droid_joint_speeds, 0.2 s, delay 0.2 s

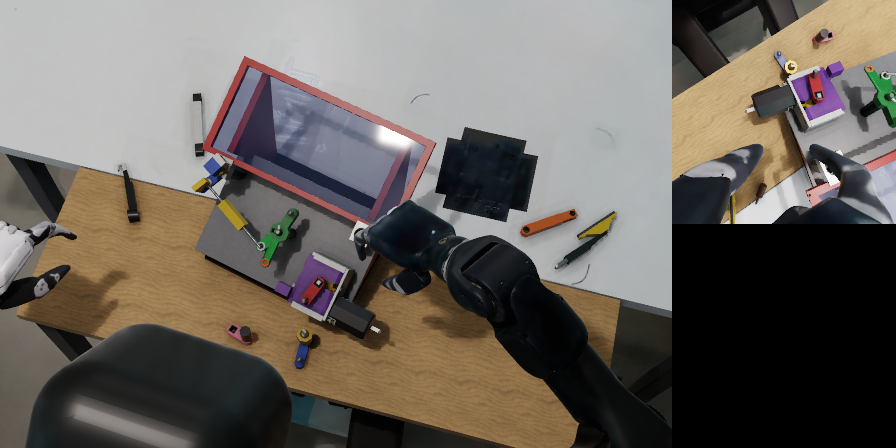R joints -65 -42 41 -13 -7 7 53, 411 -58 220, -9 24 -97, 49 85 16, 35, tips 2 88 169, 1 142 182, -12 97 120, -32 101 120, -51 103 119. L joints -34 102 -86 -44 -9 14 65, 313 321 215, 54 -48 -69, 80 3 60, 34, tips -13 107 156, -14 163 162, 5 116 106, 20 117 104, 41 119 105. Camera -16 -147 1315, 39 13 -91, 31 -95 0

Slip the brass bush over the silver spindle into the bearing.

[0.00, 0.00, 0.00, 0.00, 0.00, 0.00, 0.00, 0.54, 0.000, 0.000, 0.000, 0.000, 0.000, 0.000, 0.000, 0.000, 0.000, 0.000, 0.000, 0.000, 0.000, 0.000, 0.000, 0.16, -0.27, 0.14, 0.10, 0.83, 0.27, -0.37, 0.66, 0.000, 0.000, 0.000, 0.000, 0.000, 0.000, 0.000, 0.000, 0.000, 0.000, 0.000, 0.000, 0.000, 0.000, 0.000]
